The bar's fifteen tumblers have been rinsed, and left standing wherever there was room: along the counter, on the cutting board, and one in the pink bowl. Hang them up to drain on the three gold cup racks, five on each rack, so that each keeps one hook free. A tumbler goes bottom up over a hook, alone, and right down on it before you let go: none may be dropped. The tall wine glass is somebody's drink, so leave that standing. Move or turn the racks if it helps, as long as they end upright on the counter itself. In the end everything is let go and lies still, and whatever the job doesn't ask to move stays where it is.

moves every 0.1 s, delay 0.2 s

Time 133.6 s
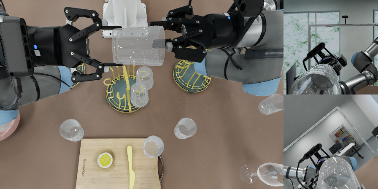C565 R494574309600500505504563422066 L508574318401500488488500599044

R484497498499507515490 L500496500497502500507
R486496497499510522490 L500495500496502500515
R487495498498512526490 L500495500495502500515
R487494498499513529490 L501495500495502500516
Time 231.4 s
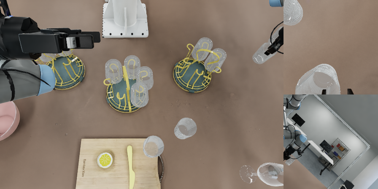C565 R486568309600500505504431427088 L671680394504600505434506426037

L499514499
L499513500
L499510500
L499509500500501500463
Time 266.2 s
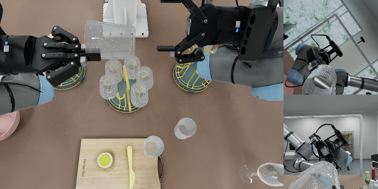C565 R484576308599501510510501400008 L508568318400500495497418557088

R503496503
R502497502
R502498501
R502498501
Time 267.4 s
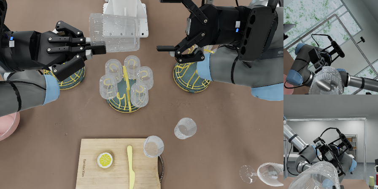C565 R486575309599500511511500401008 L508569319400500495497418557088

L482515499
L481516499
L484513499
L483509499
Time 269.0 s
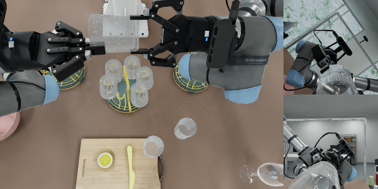C565 R485575309599500511511500401008 L496575318400500495497418557066

R502496500500499500536 L497496500
R501496500500500500528 L505496501
R500497500500500500513 L512497501
R500497500 L517497501
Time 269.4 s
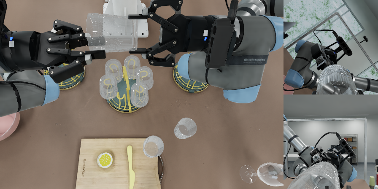C565 R486575309599500512512500401044 L495574318400500495497418557066

R500497499 L522497500
R499498499 L522497500
R499498499 L521498500
R499496499492501499506 L517497499500498495490
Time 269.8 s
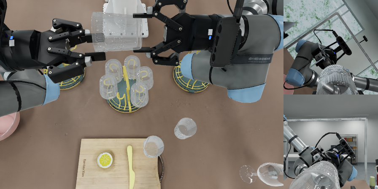C565 R486574309599500512512500401044 L499574318400501495497418557066

R500495499484501499506 L515496499500495490490
R500495499476501498512 L512495498500493485490
R500495499472502498512 L511494498500491481490
R500495500469502498515 L511494498500491479490
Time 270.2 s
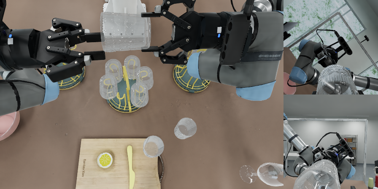C565 R486573309599500511511490401049 L503573318401507492489418556066

R500495500468502498513 L511494499501490479490
R499494500468502497515 L511494499501490478490
R499494500468502497513 L511494499501490478490
R499494499468502497515 L511493499501490478490
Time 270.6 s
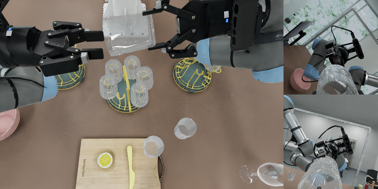C565 R486572309600501510509467406060 L504572318404523485473421555066

R500494499468502497512 L512493499501490478490
R500494499467502498515 L512493500501490478490
R500494500467502498513 L512494500501490478490
R500494500467502498515 L512494500501490478490
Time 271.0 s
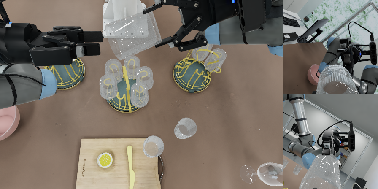C565 R486570309600500508507443418073 L506571318411540478454427551066

R500495500467502498512 L512494500501490478490
R500496500475502498508 L510495500500492483490
R499498500483501499506 L508496500500495488490
R499499500491501499500 L505496500500497494490
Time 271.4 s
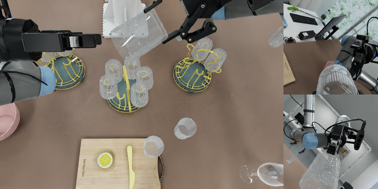C565 R486568309600500506504422438087 L509570318423557471437437545066

R500500500496500499500 L503497500500499497490
L502497499
L501498499
L501498499
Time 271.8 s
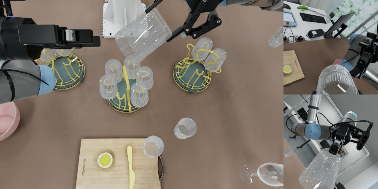C565 R486568309600500505503418442087 L510569318426560470433440544066

hold
hold
hold
hold
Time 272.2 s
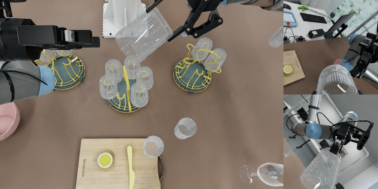C565 R485568308600500505503418443087 L510569318426560470433440544066

hold
hold
hold
hold
hold
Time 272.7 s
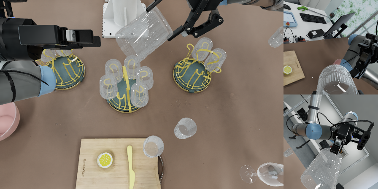C565 R486568309600500506503418442087 L510569318426560470433440544066

L501503501501499500490
L503511505504496499490
L507523510510491498490
L511538518517486497490
L518553526524481495490
L525566535529476493490
L533577546534471491490
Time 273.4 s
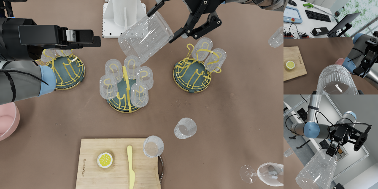C565 R486568309600500506503418442087 L512575320429564470429437532066

L541585556537466489490
L550589567539463486490
L559590577539461484490
L548569562530470487490
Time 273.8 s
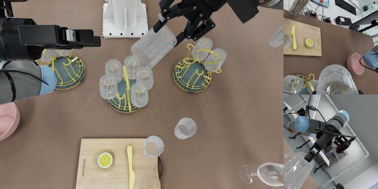C565 R486568309600500506503418442087 L520594331442577474421439495066

L554566568529469485490
L559562574528468483490
L568561583529466480490
L575558589528465478490
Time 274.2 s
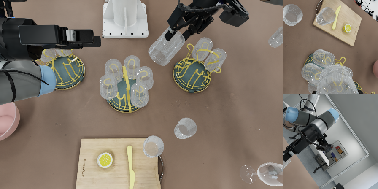C565 R486568309600500506503418442087 L535614350460590484422458454066

L577550590526467477490
L575541586523470477490
L568531577519474479490
L557522564515479482490
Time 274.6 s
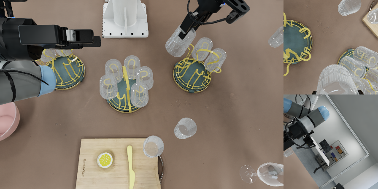C565 R486568309600500506503418442087 L552626371480598497434485427066

L543514547510484486490
L528508531507490491490
L516504518504494495490
L509502510502497497490
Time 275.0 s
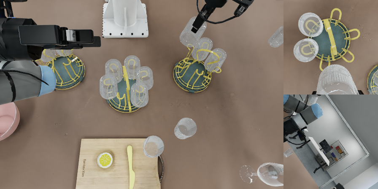C565 R486568309600500506503418442087 L563631382492600505444499417066

L504501506
L502500504
L501500503
hold
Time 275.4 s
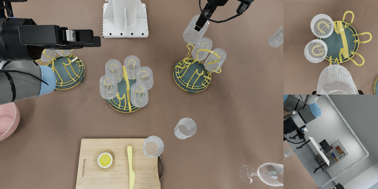C565 R486568309600500506503418442087 L565631385494600506446502416066

hold
hold
hold
hold
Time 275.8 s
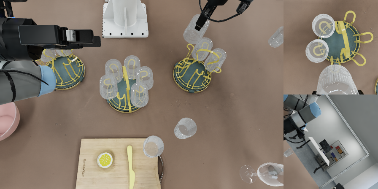C565 R486568309600500506503418442087 L565631385495600506446503416066

hold
L501506499
L502512498
L502518498
L503522498
L502518499
L502519499
L501520499
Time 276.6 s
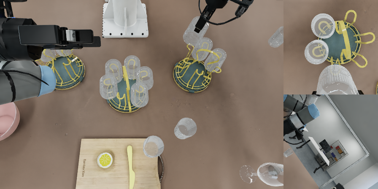C565 R486568309600500506503418442087 L566635385494600506446502416066

L501522499
L500524499
L500525500
L500525500
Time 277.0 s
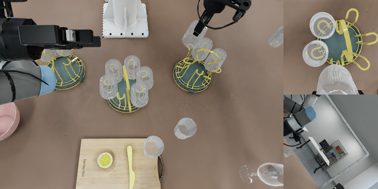C565 R486568309600500506503418442087 L566640385494600506446502416066

L500520500
L500520500
L500520500
L500522499
